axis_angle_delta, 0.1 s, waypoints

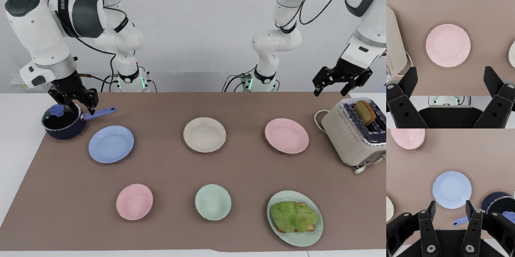R 569 -393 317, 2 0 -100, -9 -100 0, 56. L 541 411 367, -1 -3 -100, 4 -100 3, 88. Camera 1054 -38 886, -59 1 -81, 1 100 1

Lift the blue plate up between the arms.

right position: 0.0 -2.4 -3.2; rotation: 0.87 0.10 0.49 9.0; gripper: 4.0
left position: -4.0 -2.2 2.3; rotation: -1.00 -0.05 0.05 9.1
